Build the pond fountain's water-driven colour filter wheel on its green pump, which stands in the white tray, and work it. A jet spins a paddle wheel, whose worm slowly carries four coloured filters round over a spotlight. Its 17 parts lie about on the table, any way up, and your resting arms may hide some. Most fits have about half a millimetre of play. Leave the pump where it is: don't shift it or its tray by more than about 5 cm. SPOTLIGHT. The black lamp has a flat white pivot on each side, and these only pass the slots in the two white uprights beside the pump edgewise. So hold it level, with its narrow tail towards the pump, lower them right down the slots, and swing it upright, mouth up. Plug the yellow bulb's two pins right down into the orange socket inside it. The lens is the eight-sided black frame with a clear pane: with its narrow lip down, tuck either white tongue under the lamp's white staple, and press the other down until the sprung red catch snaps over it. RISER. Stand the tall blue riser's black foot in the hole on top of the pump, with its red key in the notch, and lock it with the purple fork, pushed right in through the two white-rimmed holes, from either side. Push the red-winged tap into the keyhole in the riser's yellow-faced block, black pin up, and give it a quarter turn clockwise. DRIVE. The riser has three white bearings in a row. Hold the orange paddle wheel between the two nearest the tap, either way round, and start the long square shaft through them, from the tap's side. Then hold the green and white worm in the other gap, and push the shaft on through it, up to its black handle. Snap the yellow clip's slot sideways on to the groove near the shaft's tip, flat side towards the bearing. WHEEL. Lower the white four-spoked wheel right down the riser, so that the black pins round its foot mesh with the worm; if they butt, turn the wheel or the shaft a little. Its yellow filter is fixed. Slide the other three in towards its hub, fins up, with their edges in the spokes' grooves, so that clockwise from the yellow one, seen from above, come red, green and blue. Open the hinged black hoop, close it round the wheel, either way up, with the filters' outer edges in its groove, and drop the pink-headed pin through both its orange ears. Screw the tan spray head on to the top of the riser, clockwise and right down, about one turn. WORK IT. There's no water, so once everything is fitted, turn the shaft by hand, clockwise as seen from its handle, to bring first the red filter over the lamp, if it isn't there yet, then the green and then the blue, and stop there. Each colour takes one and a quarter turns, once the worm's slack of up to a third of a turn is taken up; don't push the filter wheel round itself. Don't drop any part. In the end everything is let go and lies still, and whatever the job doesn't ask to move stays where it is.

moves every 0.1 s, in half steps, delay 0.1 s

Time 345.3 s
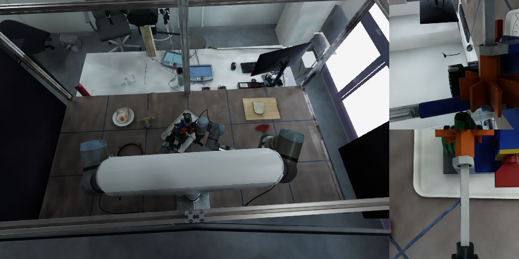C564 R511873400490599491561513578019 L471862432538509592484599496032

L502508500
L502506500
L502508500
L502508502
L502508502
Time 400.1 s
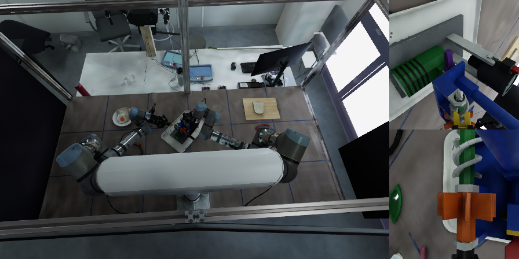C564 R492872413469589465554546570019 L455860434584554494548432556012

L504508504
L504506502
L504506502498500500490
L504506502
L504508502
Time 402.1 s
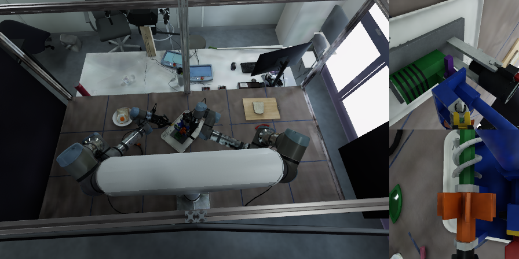C564 R492872413469589465554546570019 L457864436584554494548433557012

L506506500
L506506500
L506506500
L506506500
L506504498
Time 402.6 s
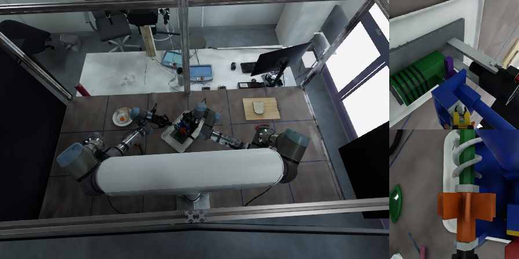C564 R492872413469589465554546570019 L457864437584554494548433557012

L504504498
L504504498
L504506500
L504506500
L504504500
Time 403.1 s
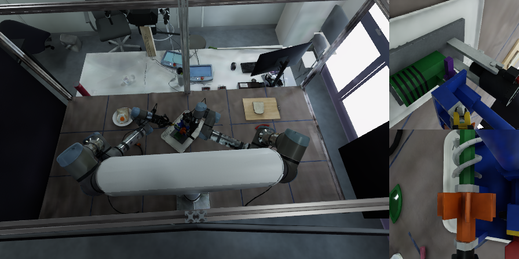C564 R492872413469589465554546570019 L458865437584554494548433557012

L502504500
L502502502
hold
L500502502
hold
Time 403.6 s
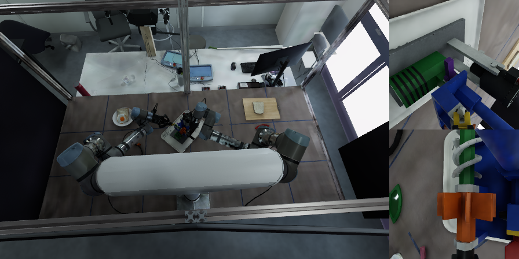C564 R492872413469589465554546570019 L458865437584554494548433557012

L500502502
hold
L500502502
L500502502
L502504502
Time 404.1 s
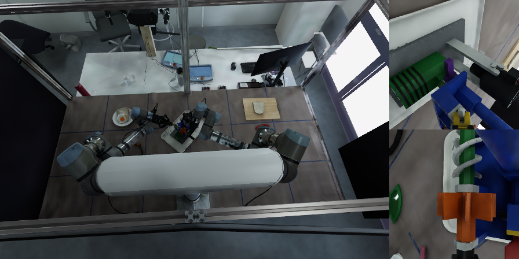C564 R492872413469589465554546570019 L458865437584554494548433556012

L502504502
L502504502
L504504502
L504504502
L504504504
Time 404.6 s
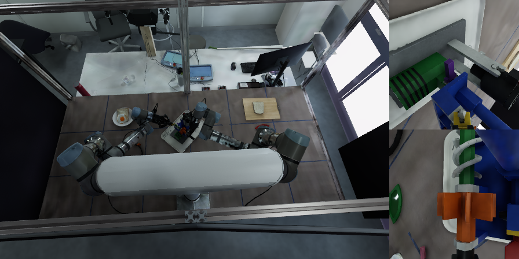C564 R492872413469589465554546570019 L459866438584554494548433557012

L504504504
L504504502
L504504502
L504504502
L504504502
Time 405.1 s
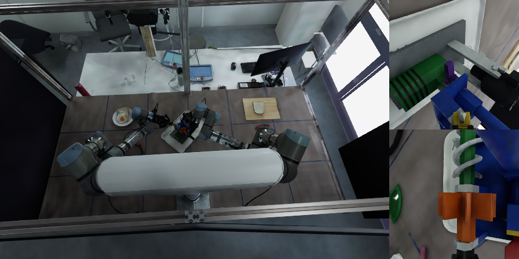C564 R492872413469589465554546570019 L459867438584554494548433557012

L504504502
L504504502
L502504502
L502504502
hold
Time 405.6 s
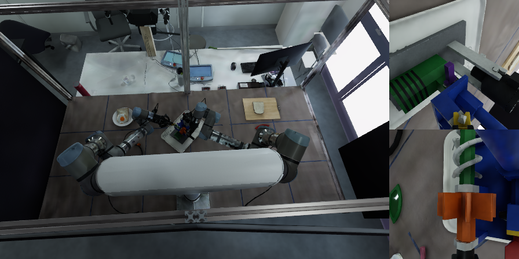C564 R492872413469589465554546570019 L459867438584554494548433557012

hold
hold
hold
hold
hold
R500500502502500498514 L502500500500500498514
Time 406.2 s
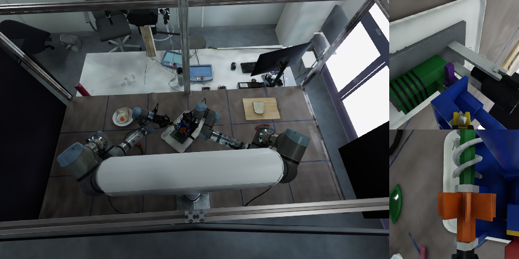C564 R492872413469589465554546570019 L459868438584554494548433557012

R500500502502500498512 L502500500500500498512
R500500502502500498512 L502500500500500498512
R500500502500500500512 L502500500498500500512
R500500500500500500511 L500500500498500500511
L500498500
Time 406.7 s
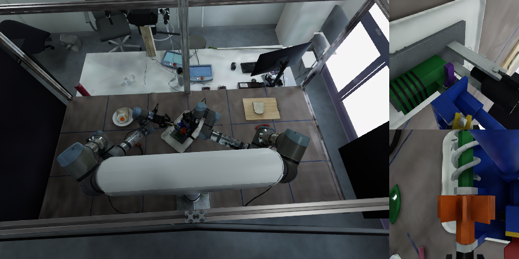C564 R492872414470589466555545570031 L460868439584554494547432557024

hold
hold
hold
hold
hold
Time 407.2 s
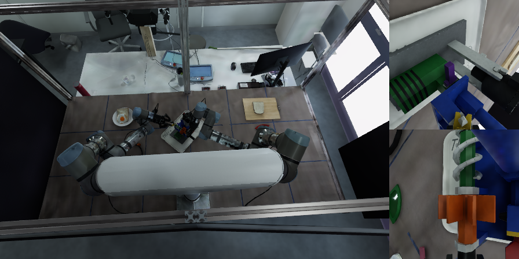C564 R492872414470589466554546570031 L460868438584554493547433557024

hold
hold
R504494504 L496496500
R506488506 L492496500
R508482508 L490494501
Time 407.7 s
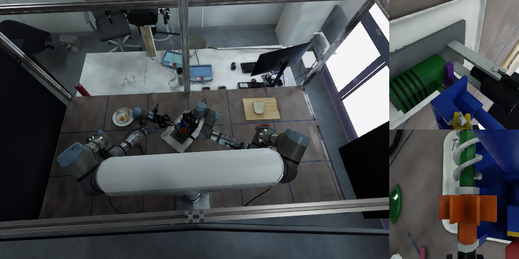C564 R492872414470589466554546570031 L459867439584553493547433557024

R508482508 L488496499
R508480508 L486496499
R508480508 L486496499
R508480508 L484496499
R506480508 L484494499
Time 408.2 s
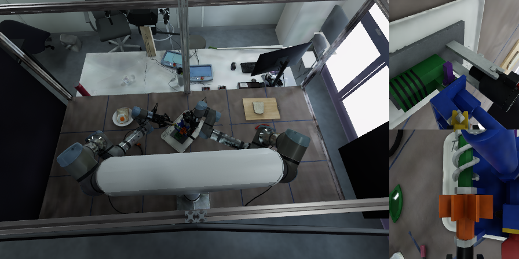C564 R493869415470589466554546570031 L458866439584553493547433557024

R506482506 L484494499
R506484506 L486496499
R504484506 L486496499
R504486506 L488498499
R504486506 L490498499
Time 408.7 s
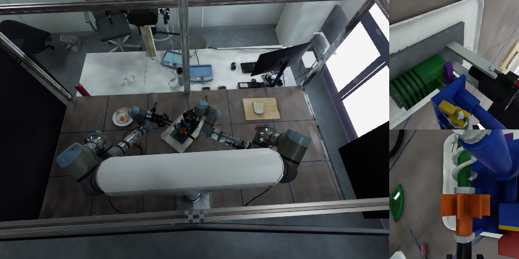C564 R494867416470589465555546570031 L456865439584553493547433557024

R502486504 L490498499
R502488504 L490498499
R502488504 L490498499
R500488504 L492498500
R500488504 L492498500
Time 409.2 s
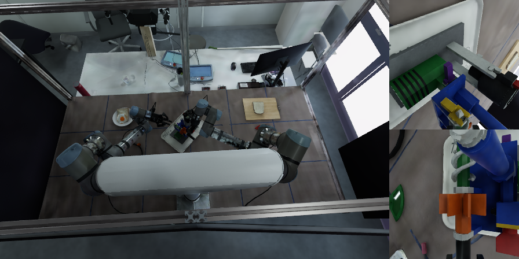C564 R495866416470589465555546570031 L455864439584553493547433557024

R500488504 L492500498
R500488504 L492500498
R502488504 L492500498
R502488504 L492500500
R502490504 L492498500
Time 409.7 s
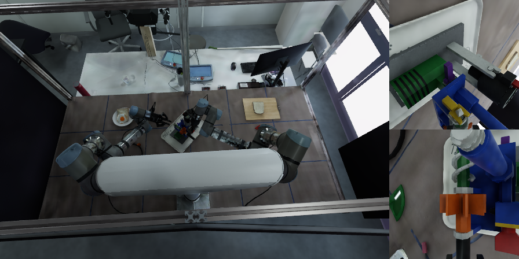C564 R495865417470589465555546570031 L454864439584553493547433557024

R500490502 L492498500
R500492502 L494500500
R500494502 L496500498
R498494502
R498494502
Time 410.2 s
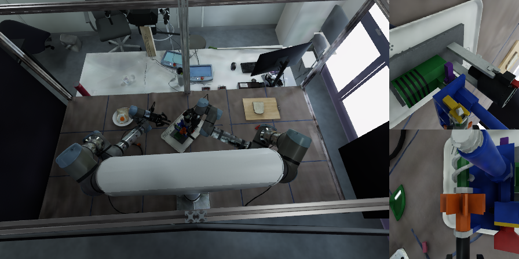C564 R495864417470589465555546570031 L453863439584553493547433557024

R498496502
hold
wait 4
L500502506502500502500
L497504518504500504500
L494508538507500510500
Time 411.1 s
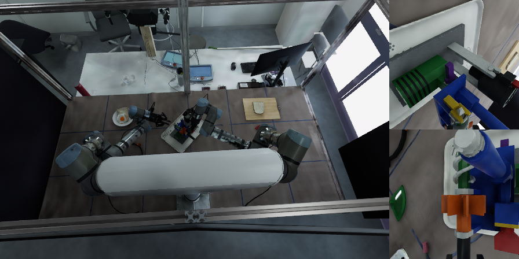C564 R495863417470589466554546570031 L453864439584554494548433557024

L488512561513498519500
L481514587517498525500
L472516605518498531500
L461516616520500537500
L449516621518502541500
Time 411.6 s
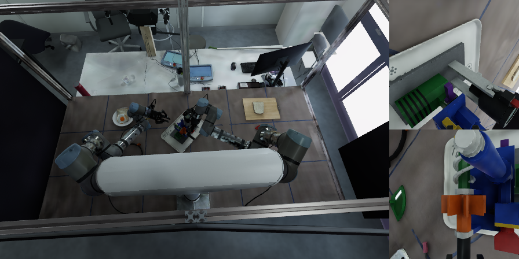C564 R495863417470589466554546570031 L449867452576566499556436552024

L439514621516504541500
L431512614514506541500
L428510604510508539500
L427506592508510537500
L431502576504510532500
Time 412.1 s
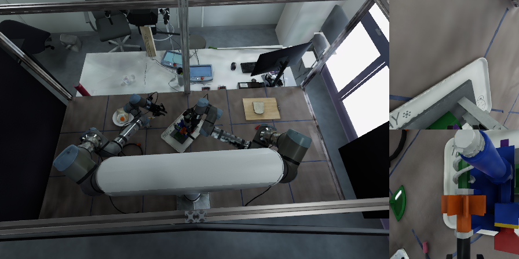C564 R495863417470589466554546570031 L440869467562579502569445547024

L442500561502508526500
L455496543501506518500
L472496528501504512500
L485494517502502506500
L493494510
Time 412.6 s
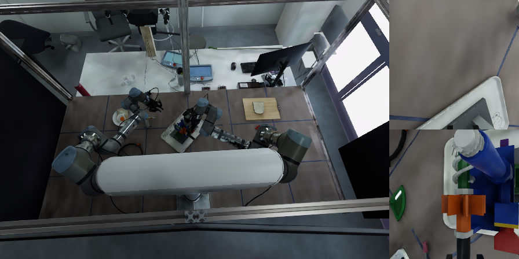C564 R495863417470589466554546570031 L433870474552585501576453545024

L500494506
L500494506
L502494504
L502494504
L502496504
